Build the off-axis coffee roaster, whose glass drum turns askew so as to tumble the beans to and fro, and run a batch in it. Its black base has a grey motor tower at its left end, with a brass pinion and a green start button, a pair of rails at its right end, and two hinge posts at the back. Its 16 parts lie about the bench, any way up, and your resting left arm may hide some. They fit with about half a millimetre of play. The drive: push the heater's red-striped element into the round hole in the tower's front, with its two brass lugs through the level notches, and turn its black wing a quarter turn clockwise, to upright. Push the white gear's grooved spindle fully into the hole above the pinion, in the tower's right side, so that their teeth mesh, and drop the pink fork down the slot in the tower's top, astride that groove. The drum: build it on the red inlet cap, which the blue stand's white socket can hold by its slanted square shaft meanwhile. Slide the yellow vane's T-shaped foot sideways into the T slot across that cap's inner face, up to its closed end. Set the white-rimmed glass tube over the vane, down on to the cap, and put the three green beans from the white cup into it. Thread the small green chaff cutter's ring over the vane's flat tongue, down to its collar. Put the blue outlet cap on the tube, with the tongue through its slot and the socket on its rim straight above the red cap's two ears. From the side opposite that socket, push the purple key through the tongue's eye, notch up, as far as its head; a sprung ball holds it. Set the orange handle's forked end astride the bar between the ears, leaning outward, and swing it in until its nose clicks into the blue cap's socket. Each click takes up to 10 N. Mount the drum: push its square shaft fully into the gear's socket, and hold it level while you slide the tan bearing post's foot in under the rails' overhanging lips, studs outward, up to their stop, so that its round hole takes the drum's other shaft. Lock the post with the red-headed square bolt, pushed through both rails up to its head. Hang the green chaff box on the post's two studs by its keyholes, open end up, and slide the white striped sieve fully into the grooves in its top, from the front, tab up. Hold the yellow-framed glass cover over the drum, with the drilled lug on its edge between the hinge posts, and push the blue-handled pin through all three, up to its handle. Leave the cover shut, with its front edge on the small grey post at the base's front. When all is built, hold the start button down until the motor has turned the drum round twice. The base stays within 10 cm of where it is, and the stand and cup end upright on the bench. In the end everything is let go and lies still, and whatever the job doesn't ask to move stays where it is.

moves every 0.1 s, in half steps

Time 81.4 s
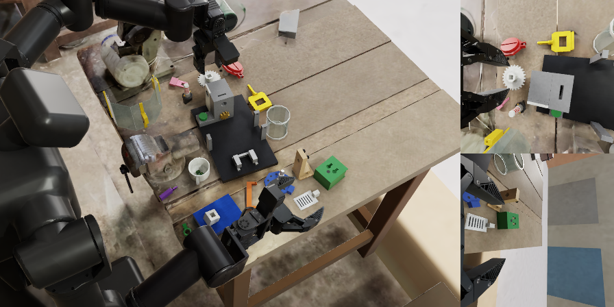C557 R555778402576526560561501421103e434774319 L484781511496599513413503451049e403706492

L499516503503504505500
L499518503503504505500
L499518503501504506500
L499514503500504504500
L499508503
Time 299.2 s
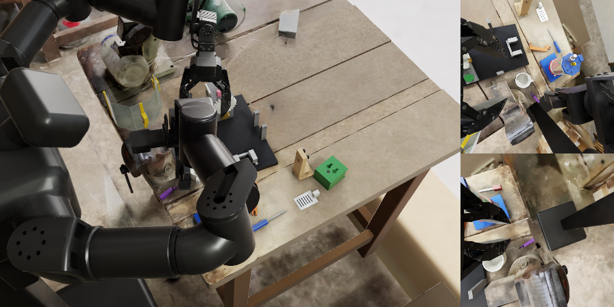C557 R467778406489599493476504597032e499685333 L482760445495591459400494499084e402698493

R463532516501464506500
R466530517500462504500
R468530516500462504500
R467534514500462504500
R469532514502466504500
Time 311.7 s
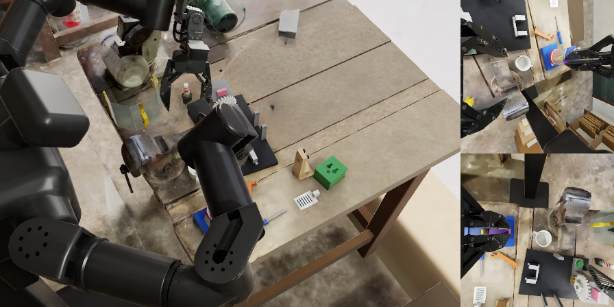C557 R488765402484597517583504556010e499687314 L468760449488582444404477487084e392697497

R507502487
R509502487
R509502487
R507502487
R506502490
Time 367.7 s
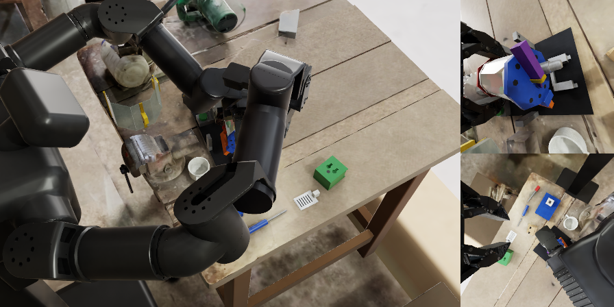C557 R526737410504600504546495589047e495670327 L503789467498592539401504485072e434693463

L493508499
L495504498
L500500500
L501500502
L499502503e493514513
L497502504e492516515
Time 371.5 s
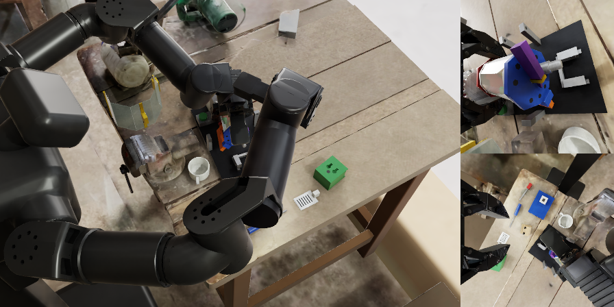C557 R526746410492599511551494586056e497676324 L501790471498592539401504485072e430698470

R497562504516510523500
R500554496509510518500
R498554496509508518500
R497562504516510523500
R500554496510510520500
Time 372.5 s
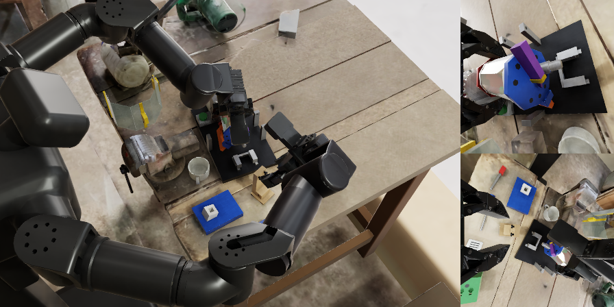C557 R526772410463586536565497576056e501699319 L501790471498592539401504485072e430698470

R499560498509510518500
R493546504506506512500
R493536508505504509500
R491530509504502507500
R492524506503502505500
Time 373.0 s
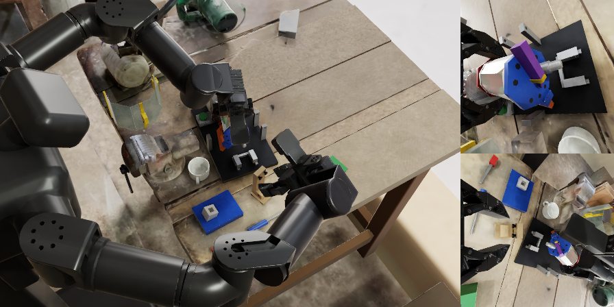C557 R525782411457580541569499572056e500707321 L501790471498592539401504485072e430698470

R494520505504502504500
R496516504
R496516504502502504500
R495514507502502504500
R495516507502502504500
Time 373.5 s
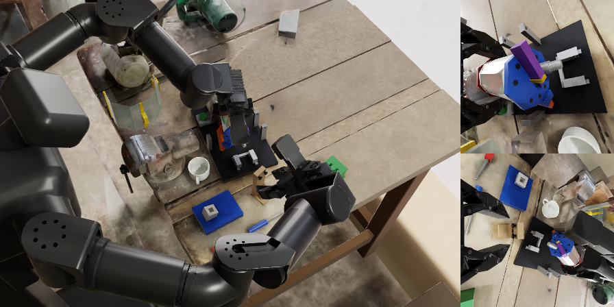C557 R524785412456579544570500571056e500709321 L501790471498592539401504485072e430698470

R496512504
R497506504
hold
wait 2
R491510509502498504500
R485520514
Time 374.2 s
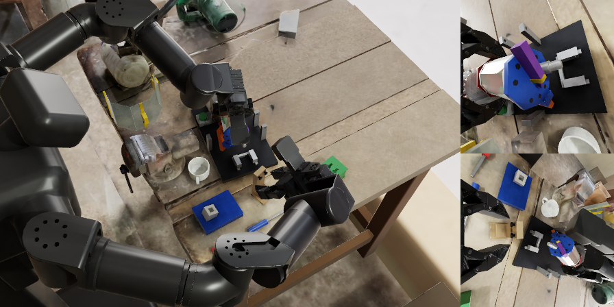C557 R522788413455577544570500571056e500711322 L501790471498592539401504485072e430698470

R485520510
R488516508
R490516507
R488518506
R491516505
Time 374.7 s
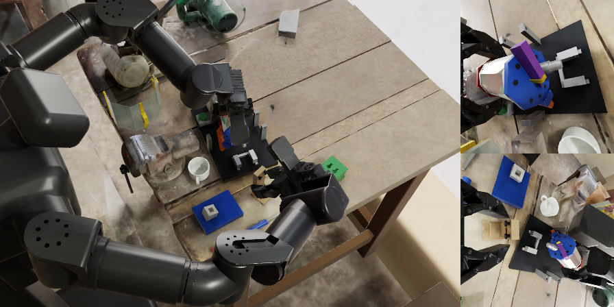C557 R520791416454577545570500571056e500713324 L501790471498592539401504485072e430698470

R491514505
R491514505
R492516502
R494512501500498500460
R496506500500498500460
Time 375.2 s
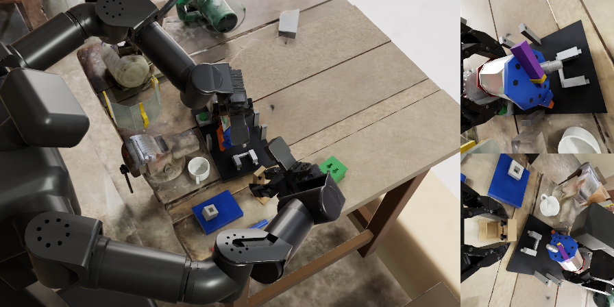C557 R519794417454577545570500572041e499714325 L501790471498592539401504485072e430698470

R499504498500500500460
R499502498500500500466
R499502498500500500466
R499502498500500500465
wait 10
R499486498
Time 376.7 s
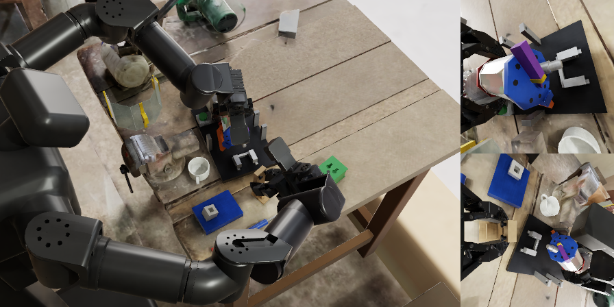C557 R519794417454577545570500572035e499714325 L501790471498592539401504485072e430698470

R499470498
R500452509500510500490
R498440523502518499490
R492456533504526498490
R491474540504534500490
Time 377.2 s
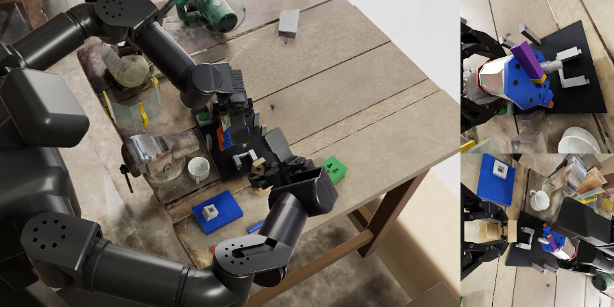C557 R518787420460577550579501562035e500709319 L501790471498592539401504485072e430698470

R486488539503534501490
R487492536503528501490
R488490529504518500490
R493496522502510499490
R496500518502506499490
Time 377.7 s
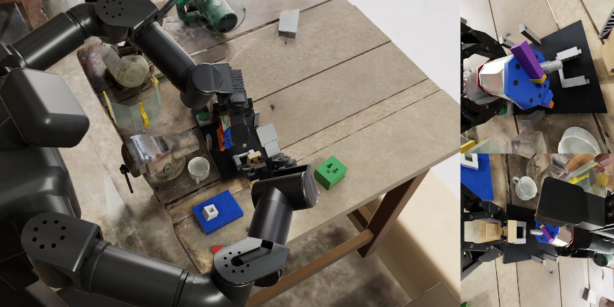C557 R515788427472576558591500542035e500708316 L501790471498592539401504485072e430698470

R494500519503504501490e500514504
R493500517503504501490e498514505
R494500519
R494500519502504499490
R497500517
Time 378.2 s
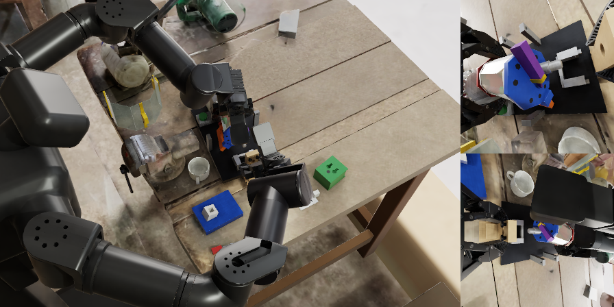C557 R514790429475576560592500539035e500710317 L501790471498592539401504485072e430698470

R497496513
R498492510
R499492507
R501492506
R501492506
R501492506
R501492506
R501492506
R502494504
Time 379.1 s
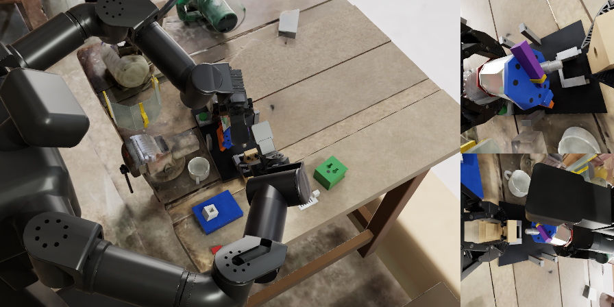C557 R513790430475576560592500539035e500711317 L501790471498592539401504485072e430698470

R504494503
R503496501
R503496501
R501496502
R501496502
R501496502
R501496502
R503496501
R503496501
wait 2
R502500504
R499502507
R497502508
R496504509
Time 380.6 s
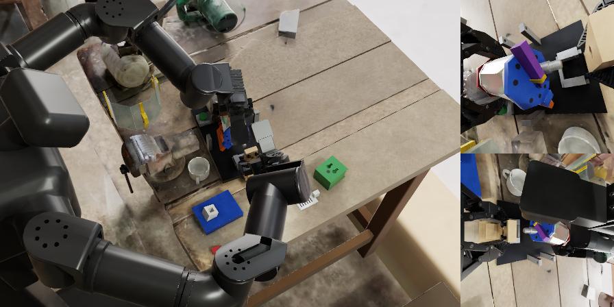C557 R513790432475576560592500539035e500711318 L501790471498592539401504485072e430698470

R498504505
R497504504
R499504503
R496504502
R496502502
R497500504
R497500504
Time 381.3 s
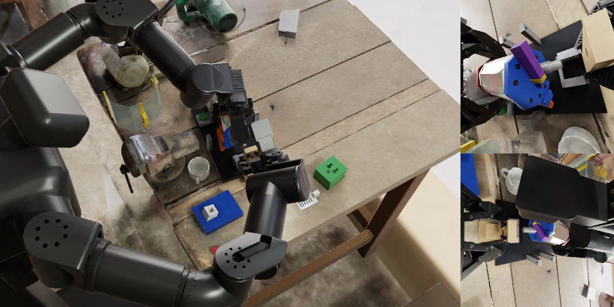C557 R513790433475576560592500539035e500711319 L501790471498592539401504485072e430698470

R498500505
R498502505
R497502504
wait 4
R499500503
R500500504
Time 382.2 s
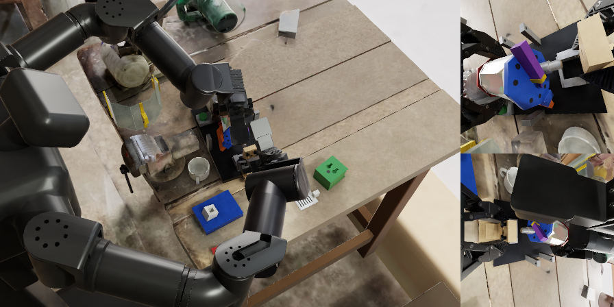C557 R512790433475576560592500539035e500711320 L501790471498592539401504485072e430698470

hold
R501502502
hold
R499500503
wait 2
R501498502
R502498504
R500500504
R500500504
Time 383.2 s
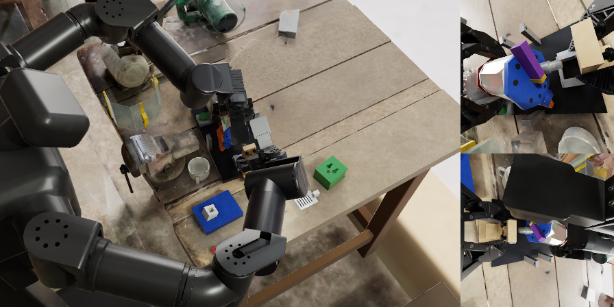C557 R512790434475576560592500539035e500711321 L501790471498592539401504485072e430698470

hold
hold
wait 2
R498498505 L501500502500498500490
R496498509 L501500502502496499490
R496498513
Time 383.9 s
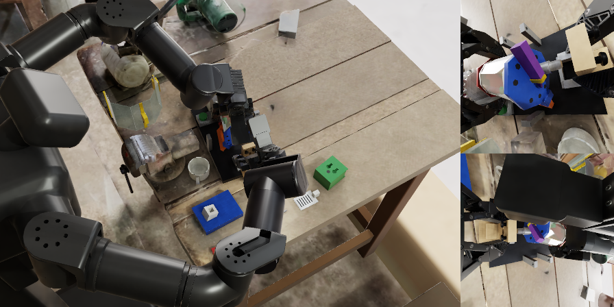C557 R511790436475576560592500539035e500711322 L501790472498592539401505484072e430698470

R495498516
R495498512
R496498511
R496498511
R497498508 Le497514504
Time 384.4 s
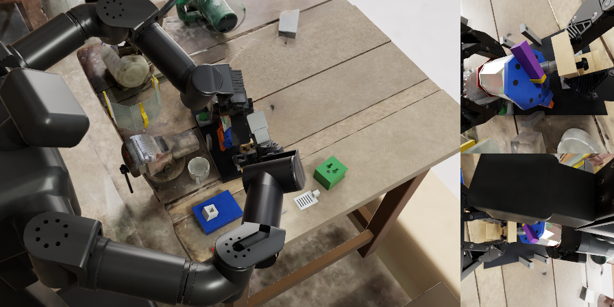C557 R510790438475576560592500539035e500711324 L501790472498592539401505484072e430698470

R500498504 Le497516504
R500498504
hold
R499498503
L500500500497500499490
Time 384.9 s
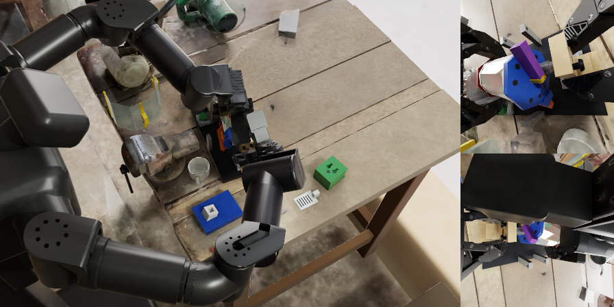C557 R510790439475576560592500539035e500711324 L501790472498592540401505484072e430700470

R499498503
R500498504 L501500502500498500490
R498498505
R498498505 Le499512503
R500498504 Le497510504
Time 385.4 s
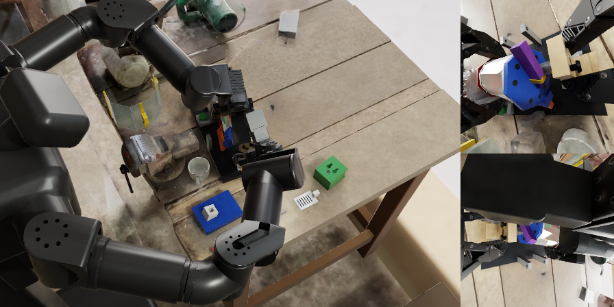C557 R510790440475576560592500539035e500712325 L501790472498592539402505483072e429701470

hold
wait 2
R498498505
R496498511
R496498513
R497498513500502500490
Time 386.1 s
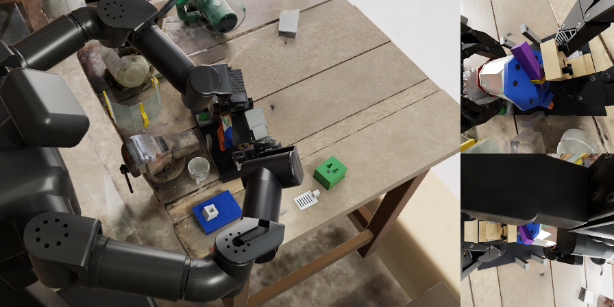C557 R509790441475576560592500539035e500712326 L501790472498592539402505483072e429701471

R499498507
R499498503
hold
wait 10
R499498503500500500516
R499498503500500500516
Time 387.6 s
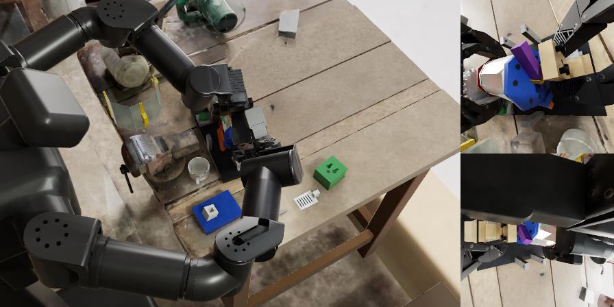C557 R509790442475576560593500538040e500712327 L501790472498592539402505483072e429701471

R499498503500500500515
R499502498500500500506
R498504496
R498504496
R498504496
R498504496
R498504496
R498504496
R498504496
R498504496
R498504496
R498504496
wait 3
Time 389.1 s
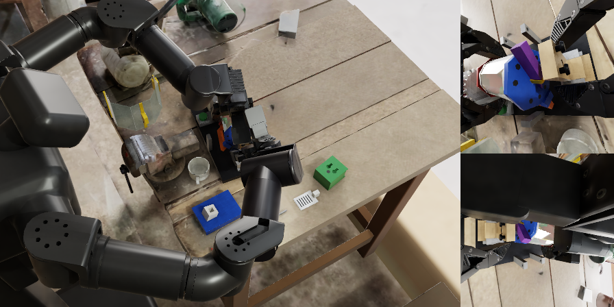C557 R509790442475576560593500538050e500712327 L501790472498592539402505483072e429701471

L500500500500502500517
L500500500500502500517
L500500500500502500515
L497508490499502503506
L495510489
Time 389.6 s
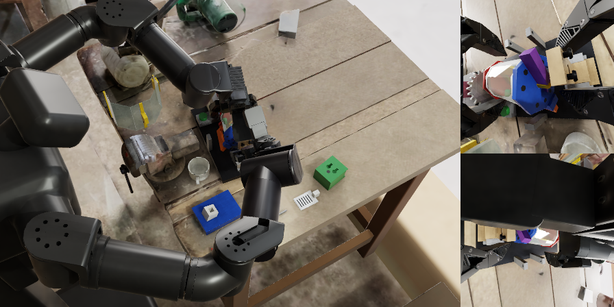C557 R509790442475576560593500538050e500712327 L502789473499592540402506482088e429701471

L495510489
L495510489
L495510489
L494510488
L495508489
L496506493
L497504495
L497504495
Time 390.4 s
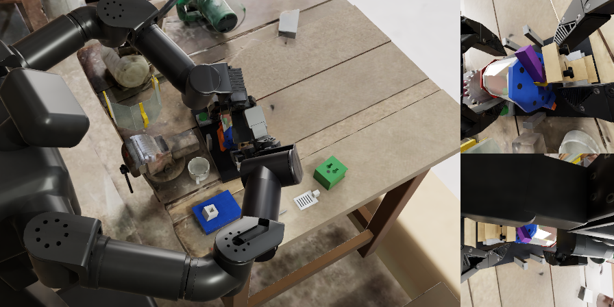C557 R509790442475576560593500538050e500712327 L501790473498592540402505482088e429701471

L500502496
hold
hold
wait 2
R503490492
R505478484
